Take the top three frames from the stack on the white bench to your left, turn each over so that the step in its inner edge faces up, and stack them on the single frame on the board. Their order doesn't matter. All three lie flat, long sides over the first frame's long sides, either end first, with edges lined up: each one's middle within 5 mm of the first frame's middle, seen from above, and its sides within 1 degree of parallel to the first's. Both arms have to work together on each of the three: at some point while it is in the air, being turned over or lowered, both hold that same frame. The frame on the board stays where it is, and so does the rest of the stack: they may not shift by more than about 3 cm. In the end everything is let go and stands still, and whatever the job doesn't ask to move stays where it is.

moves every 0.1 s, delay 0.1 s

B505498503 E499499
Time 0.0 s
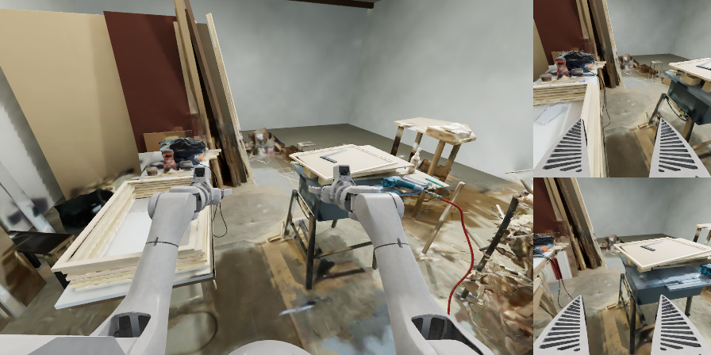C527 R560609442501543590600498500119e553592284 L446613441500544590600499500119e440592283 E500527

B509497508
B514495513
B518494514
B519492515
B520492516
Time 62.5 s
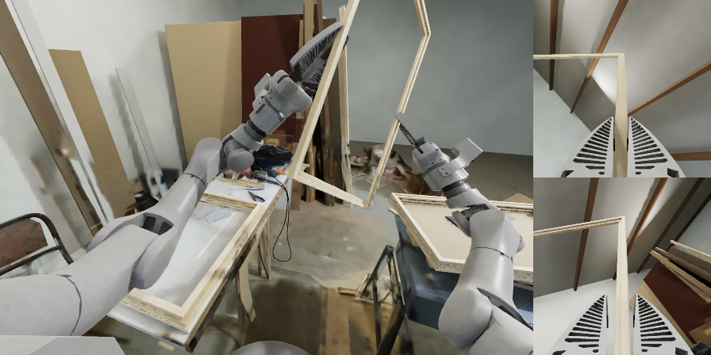C526 R603534427468447579559554560044e570583302 L534484380564424491432448448022e434564318 E500527

R499502502499500500460
R499502501499500500474
R499501501500500500479
R499501501500500500479
R499502501500500500479
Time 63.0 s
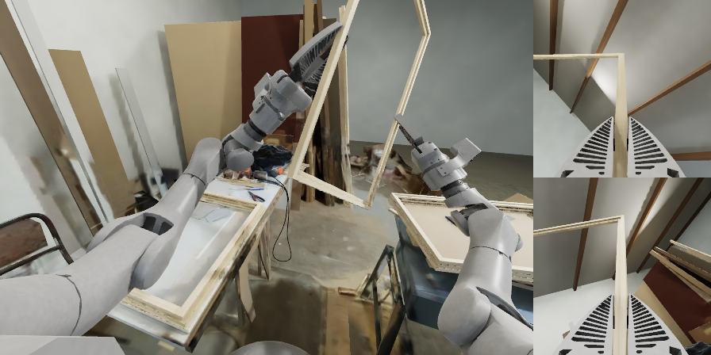C526 R603534427468447579559555560022e570583302 L534484380564424491432449448022e434564318 E500527

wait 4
L500500500500500500524
L500500500500500500524
L500500500500500500522
R501498499
R501498499
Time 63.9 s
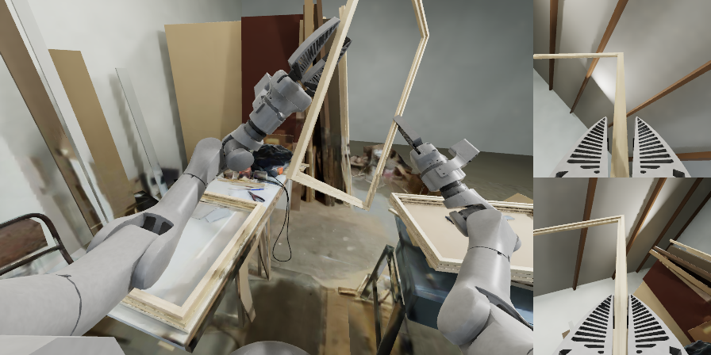C526 R602535428468448579559555560022e570583302 L534484380564424491432449448044e434563319 E500527

R501498499
R501498499
R501498499 L496501506
L491502511
L485507519
L482512525501499503500
L490509518501498504500
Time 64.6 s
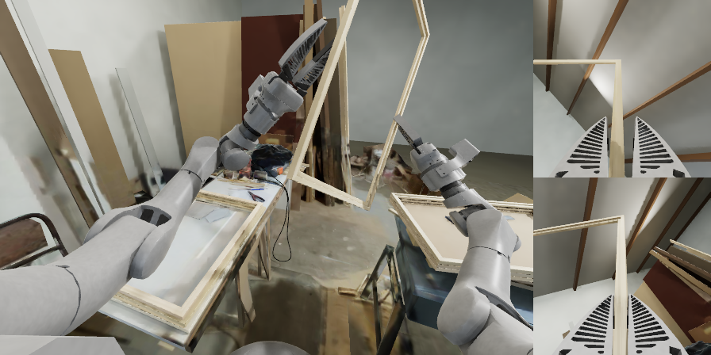C526 R602535428468447579559555560022e570583302 L528485385562422491430450449044e432560320 E500527

R508505500498502500490 L492517510501496507500
R515511500495504501490 L491531506500495509500
R520516499494505501490 L488541509500494510500
R511512499496503501490 L495530506500496508500
R516516499495504501490 L497526503500496507500
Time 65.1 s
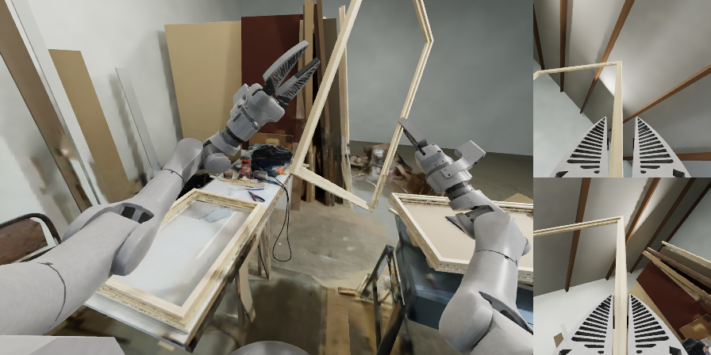C526 R607538428472451583561558554022e570584301 L521494390570428495438444444044e425558319 E500527

R525522498493506502490 L497530501500495509500
R531527497491508502490 L494537502500494510500
R519519497493505501490 L497528502500496507500
R519519496493506501490 L498528503500496507500
R526523495492508502490 L497531503500495509500
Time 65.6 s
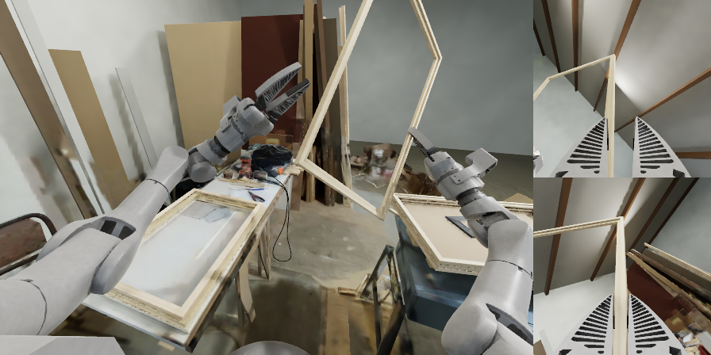C526 R618546427482461590564565541022e570586298 L518504390576435499448439441044e418563314 E500527

R530527494491508502490 L494535504500494510500
R519519495494505501490 L497526503500496507500e493510489
R519519494493506501490 L497526503500496507500e494510490
R525523493491508502490 L498530502499496508500
R530527491490509502490 L496535503499495510500
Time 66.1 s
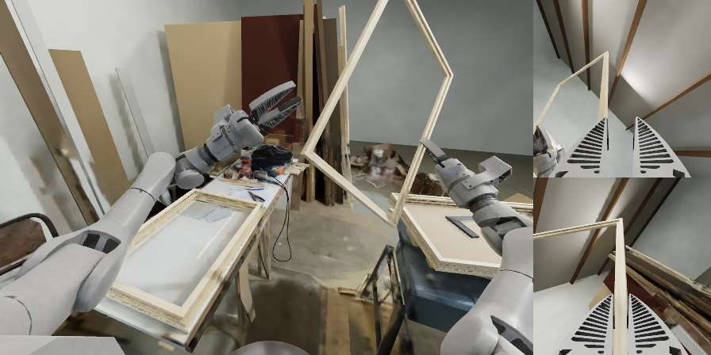C526 R630555425494472596567570525022e568588296 L515515391582443504458434437044e414566309 E500527

R517518494493505501490 L498526502500496507500
R517518493493506501490 L497525502500496507500
R525522490491509502490 L496529504500495509500
R528526488490509502490 L494532505500495510500
R527525488490509502490e497503496 L494532504500495509500
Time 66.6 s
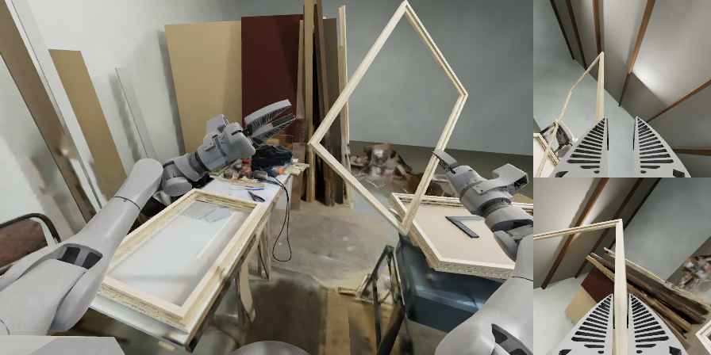C526 R642564421508485599566575506022e566589294 L512525391587452510469430435044e409569303 E500527

R528525486489510502490 L494533505500495509500
R525521486490509502490 L494531505500495509500
R524520486490509502490 L493529505500495509500
R527521485490511501490 L493530504500495509500
R524517486492509501490 L495528504500495508500
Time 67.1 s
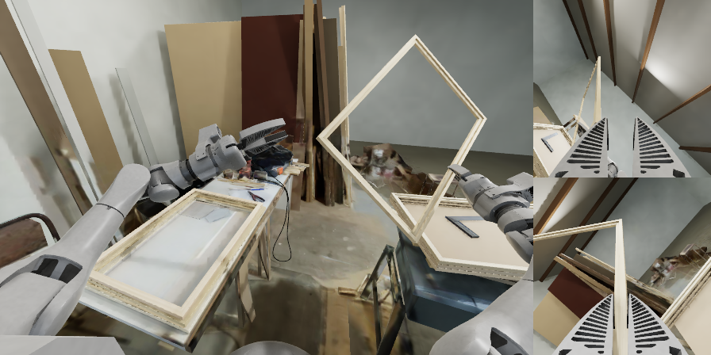C526 R655575415525504597563575481022e564590294 L508536392591463516482427434044e404569298 E500527

R523517485491509502490 L495528505501495508500
R526519483489511502490 L494529505501495509500
R521514486491509502490 L494525505500496508500
R521514485491509502490 L494525505500496508500
R525517482490511502490 L494526505500496508500e497505491
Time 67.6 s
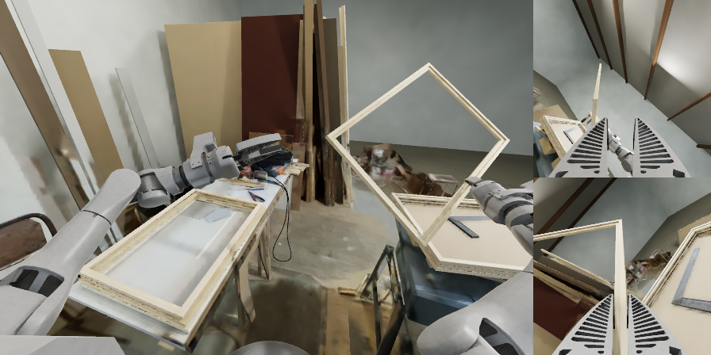C526 R667584408540521589556572459022e562587298 L505546392594472521493427433044e400570294 E500527

R520513485492510501490 L495522504500496507500e498505492
R519513485492510502490 L497523502500497506500
R523516482489511502490e499493508 L495524503500497507500
R517511487492508501490e502496505 L495520504500497506500
R516510487492509501490 L495519505500496506500
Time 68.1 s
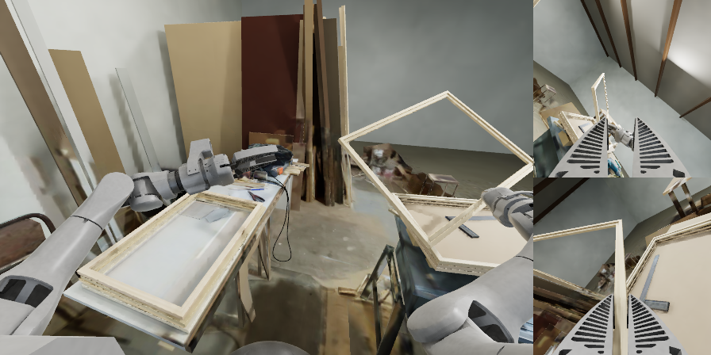C526 R678592399554536576544565438022e560584302 L502553393595480525502426432044e398571290 E500527

R521515482489512502490 L494522505500496507500
R515510488492509502490 L495518504500497506500
R515509489493508502490 L495517504500497506500
R521515483490511502490e503489511 L495519504501497506500
R516510488492509501490 L496516504500498505500
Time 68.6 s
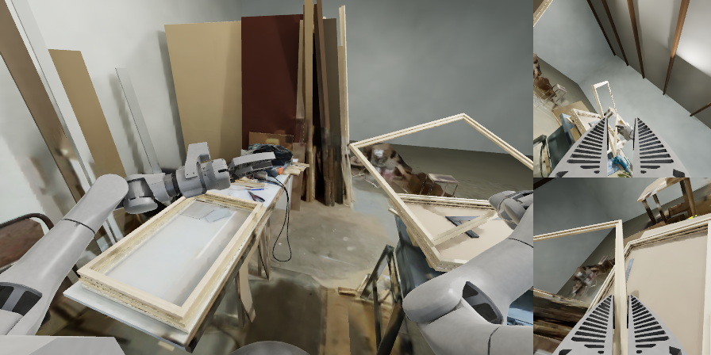C526 R687599391564550559530554422021e560579307 L500559394595486529510427433044e397571288 E500527

R516508488492509501490 L496514504500498504500
R521514482489512502490 L496516504500497505500
R515509488493509501490 L497514504500498504500
R515507490493509501490 L497513503500498504500
R521514483489512502490 L496513504501498505500
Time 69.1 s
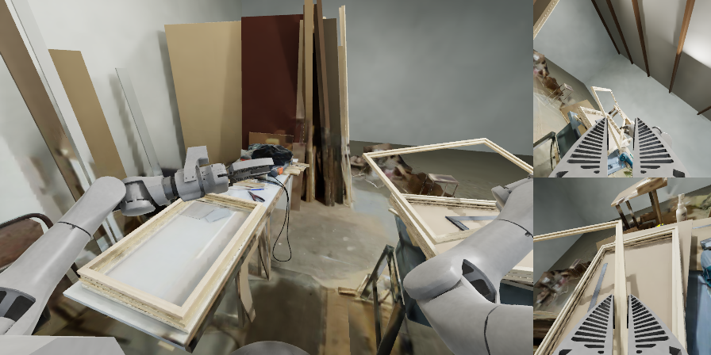C526 R695606383571559539514542410021e562573313 L499563394595490531514427433044e396571286 E500527

R515509489492509501490 L496511504501498504500
R514506491494508501490 L497510504500498503500
R517511486492510502490 L498510503500498503500
R517510486492509502490 L498509503500499503500
R515508489494508501490 L498508503
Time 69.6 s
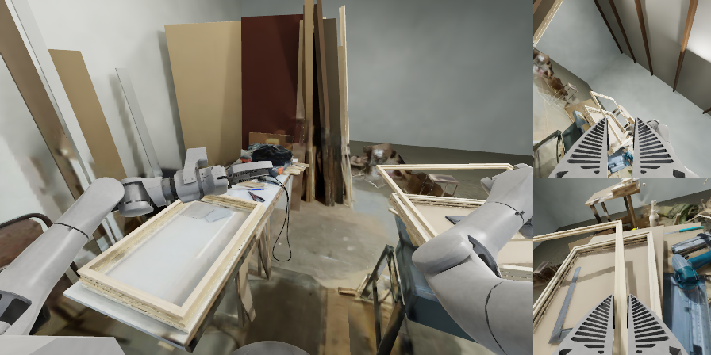C526 R703612377573566517497528404021e567565318 L498565395594493533518428433044e395571285 E500527

R513508489494507501490e509477512 L498508503
R511507490495506501490e508476512 L498507503501499503500
R507502499498504501490 L498507503501499503500
R506501499498503500490 L498506503
R506502494497503500490 L498506503
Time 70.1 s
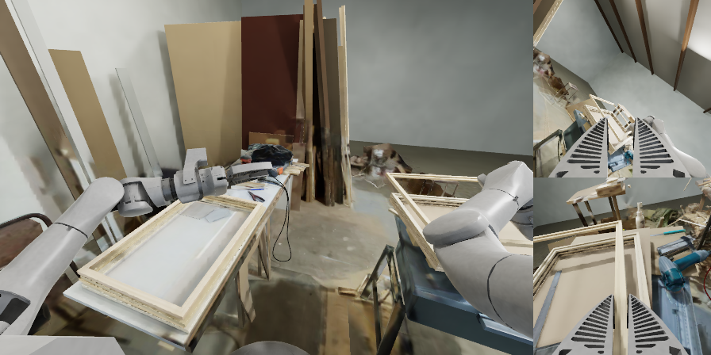C526 R707616373573568505487520403021e572556322 L498566395594494533518428433044e395571285 E500527

R506503494498503500490 L499504502
R506503494498503500490e506484506 L499503501
R506503494497503500490e507482506
R503501502499502500490
R503500500
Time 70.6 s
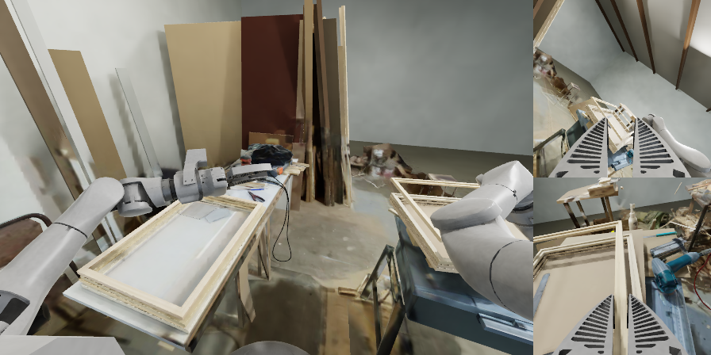C526 R710618371573569498483516403021e575551324 L498567395594495533520429433044e395571285 E500527

R503500496
R501500498
R501500497
R501500497
R501500497
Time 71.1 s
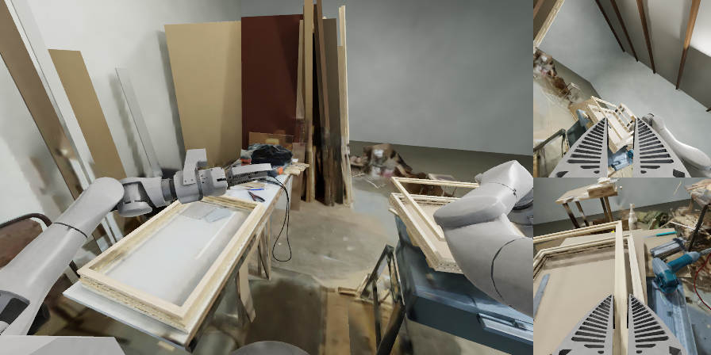C526 R710618371573569498482516403021e576550324 L498567395594495533520429433044e395571285 E500527

hold
hold
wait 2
R500503496
R500506492
R499514489
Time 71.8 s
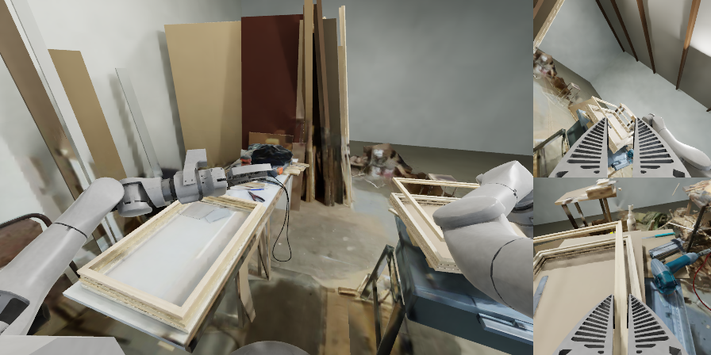C526 R711618369573568497481516403021e576551324 L498567395594495533520429433044e395571285 E500527

R498518488
R498518490499500499490e494506499
R498515493e494503500
R497507500
R499505500
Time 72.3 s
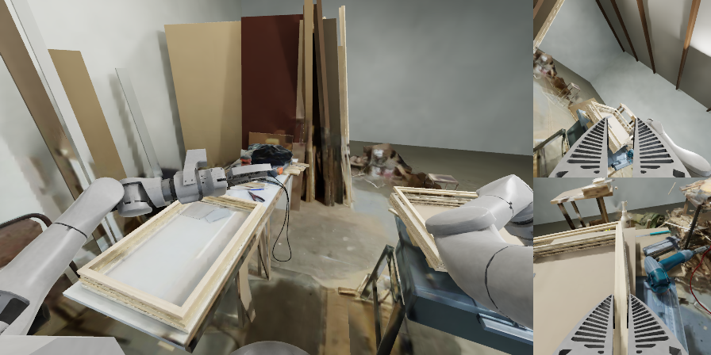C526 R710625364574568496481515403021e573554323 L498567395594495533520429433044e395571285 E500527

R500507498
R500509497
R500509498
R499508500
R499508501
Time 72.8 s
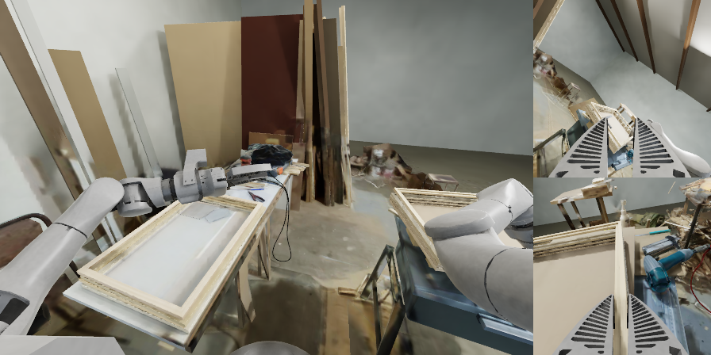C526 R710627363574567496481515403021e573555323 L498567395594495533520429433044e395571285 E500527

R499508501e500497501
R499506500e500497501
R498501504
R499500504
R500499503
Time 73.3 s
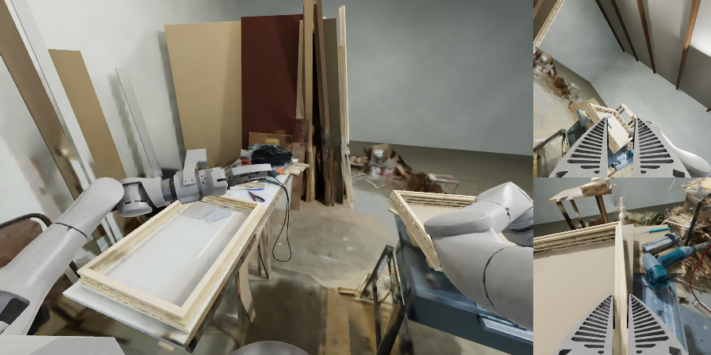C526 R710629362574568496481515403021e573555323 L498567395594495533520429433044e395571285 E500527

R500499503
R500500502
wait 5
R500500501500500500525
R500500500500500500525
R500499500500500500523
R500500500500500500505
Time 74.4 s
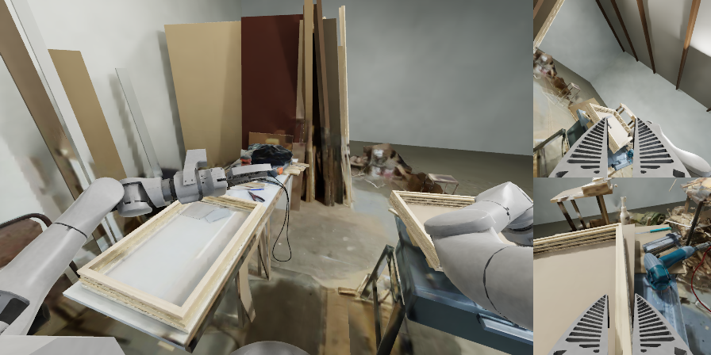C526 R710629363574567496481515403042e573555323 L498567395594495533520429433044e395571285 E500527

hold
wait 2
R499494500
R499488500
R498477500
R497470499
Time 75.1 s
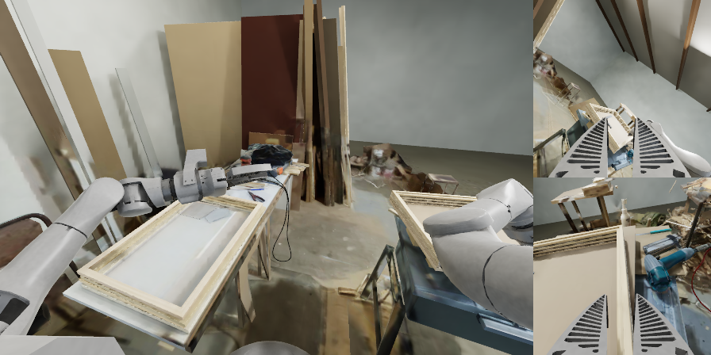C526 R710626363574567497481516403044e572554323 L498567395594495533520429433044e395571285 E500527

R489461500
R480457500
R477462501
R477469501
R482477500e481485506
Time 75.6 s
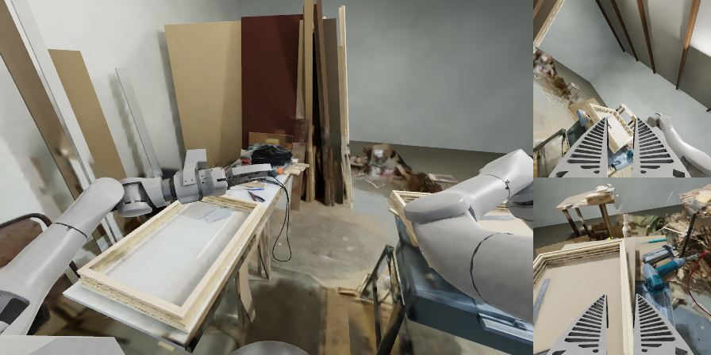C526 R703607363574567497481516403044e564549326 L498567395594495533520429433044e395571285 E500527

R486482500e485486505
R491492502
R496498500
R499500498
R500500497
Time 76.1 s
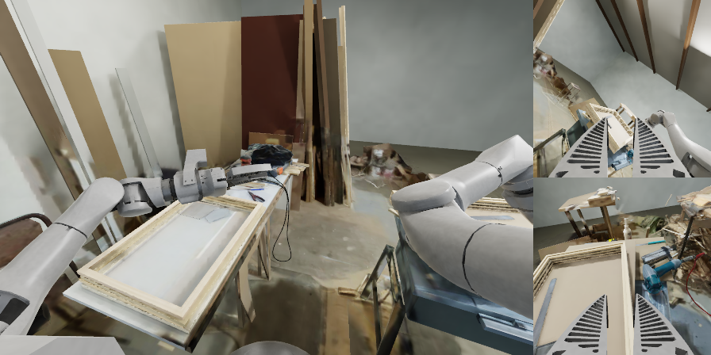C526 R699602364574567497482516403044e559545328 L498567395594495533520429433044e395571285 E500527

hold
hold
hold
hold
hold
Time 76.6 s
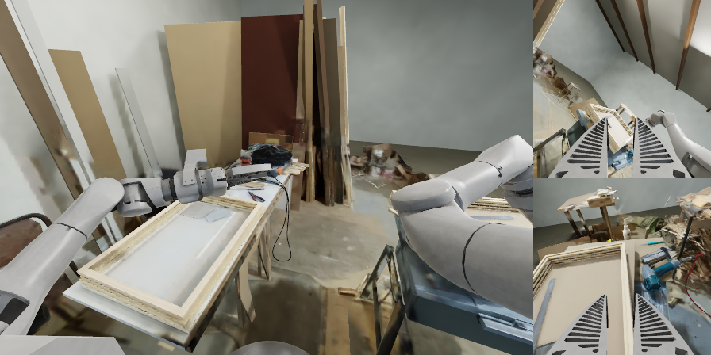C526 R699601363574567497481515403044e559545328 L498567395594495533520429433044e395571285 E500527

hold
hold
hold
hold
hold
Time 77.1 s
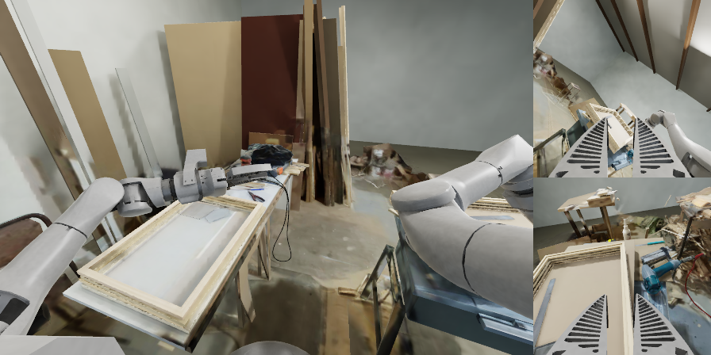C526 R699601363574567497481515403044e559545328 L498567395594495533520429433044e395571285 E500527

hold
hold
hold
hold
hold
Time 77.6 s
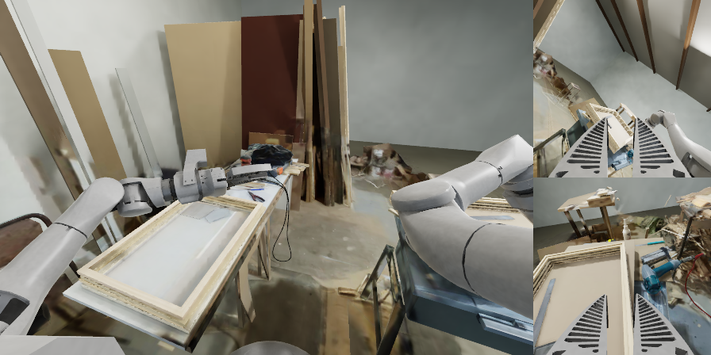C526 R699601363574567497481515403044e559545328 L498567395594495533520429433044e395571285 E500527

done
